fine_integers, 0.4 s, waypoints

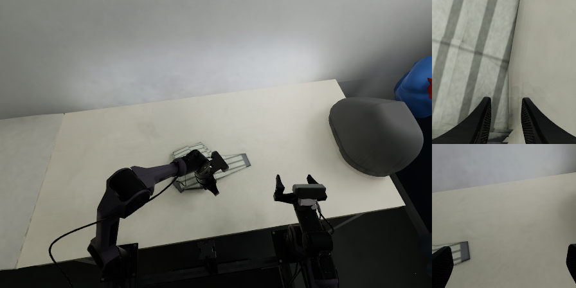R 175 -310 198, 95 -4 -30, -6 -100 -7, 100. L 256 -20 33, 6 -12 -99, -87 -49 1, 27. Camera -121 -36 968, 51 -3 -86, -8 -100 -2
17549,-31023,19802,-25078,1414,-18530,9980,25583,-2029,3278,26422,-15492,1772,2712

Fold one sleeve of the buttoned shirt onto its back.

17549,-31024,19803,-25079,1413,-18531,9980,25567,-1827,1725,26530,-15318,1798,2648
